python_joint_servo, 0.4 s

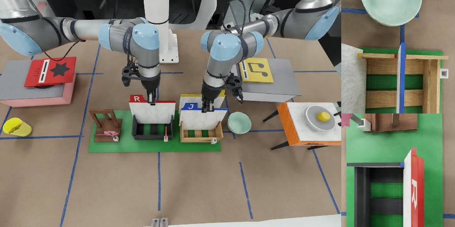R joints 34 -38 92 -101 103 159, 510 -25 180, 20 -1 -98, -98 4 -20, 5. L joints -44 -127 -100 -87 -110 -147, 552 203 178, 19 0 -98, 98 -4 19, 5. Camera 853 14 801, -42 6 -91, 5 100 4
right.servo_j([0.589, -0.662, 1.606, -1.762, 1.794, 2.771])
right.gripper.move(0.005)
left.servo_j([-0.774, -2.208, -1.748, -1.526, -1.918, -2.570])
left.gripper.move(0.005)

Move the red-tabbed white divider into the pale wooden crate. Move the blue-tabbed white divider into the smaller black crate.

right.servo_j([0.601, -0.643, 1.669, -1.845, 1.802, 2.763])
right.gripper.move(0.000)
left.servo_j([-0.796, -2.220, -1.817, -1.438, -1.935, -2.551])
left.gripper.move(0.000)
